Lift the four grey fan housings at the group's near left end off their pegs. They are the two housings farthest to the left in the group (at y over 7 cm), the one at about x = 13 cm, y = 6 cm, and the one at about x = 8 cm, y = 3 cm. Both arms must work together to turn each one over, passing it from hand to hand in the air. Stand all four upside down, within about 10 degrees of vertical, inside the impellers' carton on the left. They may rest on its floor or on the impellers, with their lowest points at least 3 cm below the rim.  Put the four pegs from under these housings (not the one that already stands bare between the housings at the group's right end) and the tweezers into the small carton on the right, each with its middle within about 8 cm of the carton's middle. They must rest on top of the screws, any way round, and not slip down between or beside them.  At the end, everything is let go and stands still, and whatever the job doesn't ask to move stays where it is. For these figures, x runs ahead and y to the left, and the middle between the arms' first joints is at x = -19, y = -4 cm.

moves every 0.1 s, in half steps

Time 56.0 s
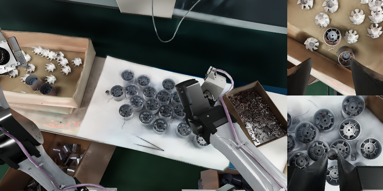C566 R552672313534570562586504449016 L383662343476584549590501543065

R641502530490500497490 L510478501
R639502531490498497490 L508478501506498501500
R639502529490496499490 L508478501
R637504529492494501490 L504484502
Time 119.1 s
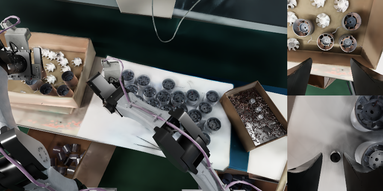C566 R471698337493572569600502509036 L404658336500582557600500500066

R511516491
R511516493
R509512493
R506504498
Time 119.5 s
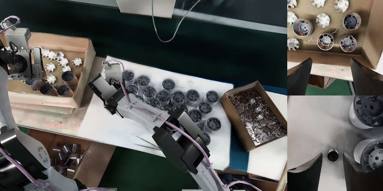C566 R472701336494573568600501509036 L404658336500582557600500500066

hold
R500496502
R500494502
R500494502
R500494502
R500494502
R500494502
R500494502
R500494502
R500494500500500500464
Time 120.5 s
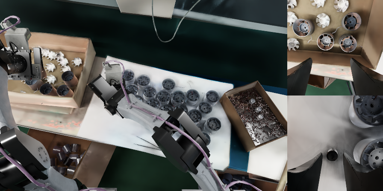C566 R472701336494573568600501509026 L404658336500582557600500500066

R500494500500500500464
R498494500500500500485
R500494500500500500485
R500494502500500500485
R493462507504500504490
R485428513509500509490
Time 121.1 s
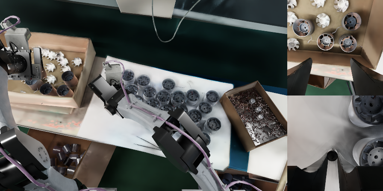C566 R473701335494573568600500509016 L404658336500582557600500500066

R485392517509500509490
R484360521511502513490
R509354509509504509490
R536366493502506502490
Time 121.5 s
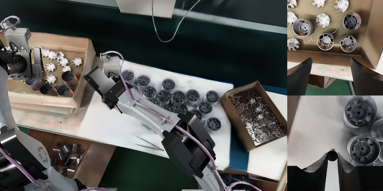C566 R474686334495574567600499509016 L404658336500582557600500500066

R581400483500512500490
R611424487504520504490
R645456480504526504490
R654480475504528504490
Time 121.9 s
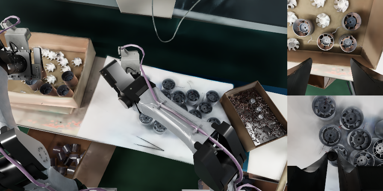C566 R493673330501574568600499500016 L404658336500582557600500500066

R654496471504528504490
R654500469502528502490
R652498469502528502490
R650496469504528504490
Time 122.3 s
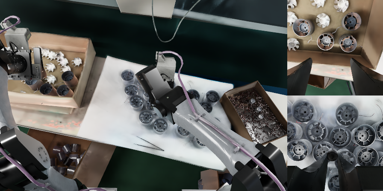C566 R520673324511573568599500485016 L404658336500582557600500500066

R650496467504528504490
R650498466502526502490
R648502466500524500490
R644506464498520500490
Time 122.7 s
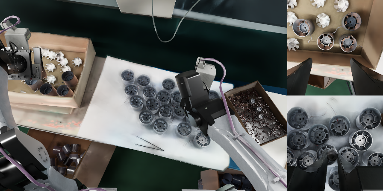C566 R547671318523571567594501467016 L404658336500582557600500500066

R641508462498518502490
R639508462498518502490
R637508463496516502490
R634508465496514502490
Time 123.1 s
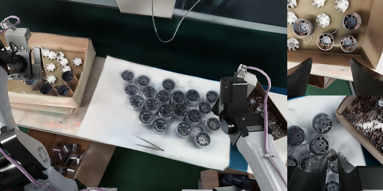C566 R574670312534570562587501451016 L404658336500582557600500500066

R634510469494510502490
R632512473492508503490
R630516471492506505490
R626518469495504506490
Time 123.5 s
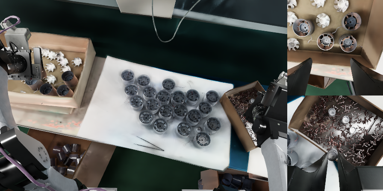C566 R601670304544572555578500438016 L404658336500582557600500500066

R612540469493502509490
R598558470491498511490
R561576487495492510490
R532590499499488508490
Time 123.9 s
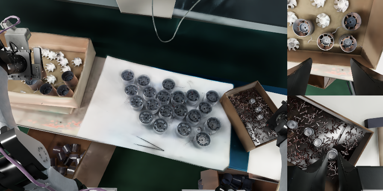C566 R619677299546573551574499433016 L404658336500582557600500500066

R502586504499486508490
R492578501499490508490
R490558503499494506490
R492544503500496506490
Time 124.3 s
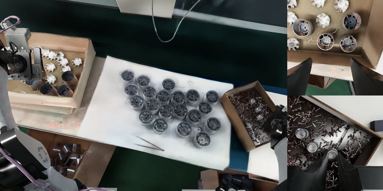C566 R620686300545572552577499436016 L404658336500582557600500500066

R494530504500496506490
R497518508502496504490
R497516506502496504490
R494518504500496506490
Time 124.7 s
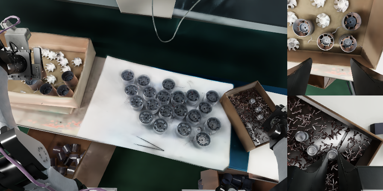C566 R620686301546571554577499436016 L404658336500582557600500500066

R492522501499496506490
R492520501499496506490
R492520501499496506490
R492520501499496506490
R492518501499498506490
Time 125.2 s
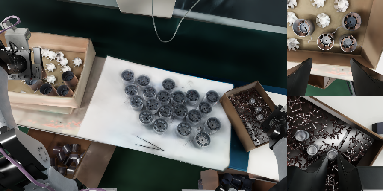C566 R620688301544572554577500437016 L404658336500582557600500500066

R496512500
R498504500
hold
hold
